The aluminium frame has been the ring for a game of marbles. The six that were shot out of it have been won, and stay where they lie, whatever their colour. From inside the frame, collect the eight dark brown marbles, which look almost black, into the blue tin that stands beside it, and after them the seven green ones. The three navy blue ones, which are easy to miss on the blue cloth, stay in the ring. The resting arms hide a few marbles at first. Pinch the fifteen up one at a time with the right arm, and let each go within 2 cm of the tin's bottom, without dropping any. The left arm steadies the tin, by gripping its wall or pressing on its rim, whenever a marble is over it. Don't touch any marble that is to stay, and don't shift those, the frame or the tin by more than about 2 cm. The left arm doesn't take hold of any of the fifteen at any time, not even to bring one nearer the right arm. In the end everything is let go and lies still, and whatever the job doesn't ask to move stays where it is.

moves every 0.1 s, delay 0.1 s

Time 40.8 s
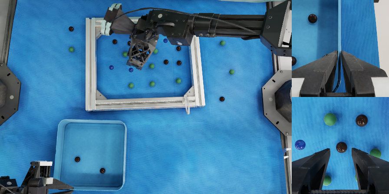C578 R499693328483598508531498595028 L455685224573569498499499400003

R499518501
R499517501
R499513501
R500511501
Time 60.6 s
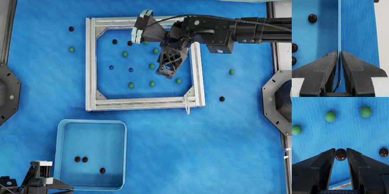C578 R520684317487599506532498595014 L455685224573569498499499400003

R493488499501500504490
R493488500501500504490
R493489500501500504490
R495491499
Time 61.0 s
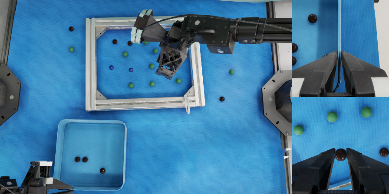C578 R519682318485599507533498594014 L455685224573569498499499400003

R496495499
R498497498
R499499499
hold
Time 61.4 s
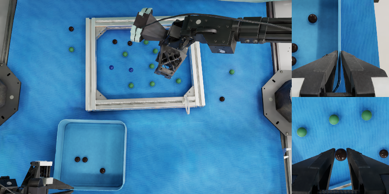C578 R518681317484598507533498595014 L455685224573569498499499400003

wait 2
R493496491
R487492482
R482492472499498499490
R480494468
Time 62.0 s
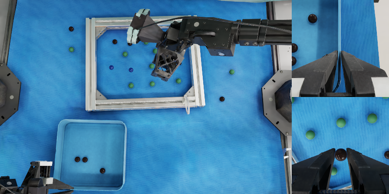C578 R513677311482598507533499595014 L455685224573569498499499400003

R480498468498498499490
R480502468498498499490
R480504469498497499490
R480505468497497499490
